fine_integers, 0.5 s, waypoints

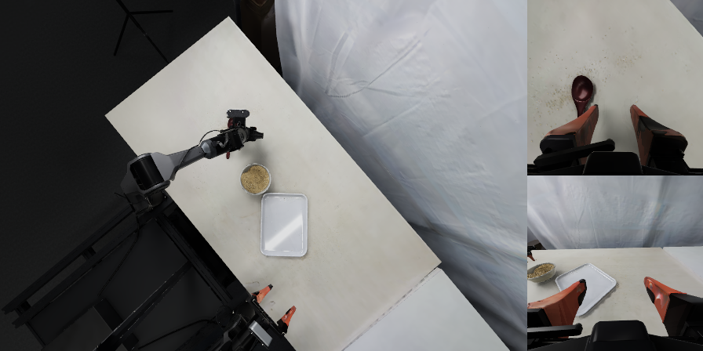R 179 -286 175, 97 5 -24, 4 -100 -2, 100. L 466 265 47, 31 21 -93, 71 -70 8, 50. Camera 380 40 942, 3 4 -100, 77 -64 0
17939,-28569,17473,-24436,-384,-19076,9980,46589,26541,4720,-27748,-11770,-5746,5037

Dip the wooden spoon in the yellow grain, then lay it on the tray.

17940,-28570,17476,-24436,-385,-19078,9980,38703,26542,5237,-27786,-11661,-5843,5032
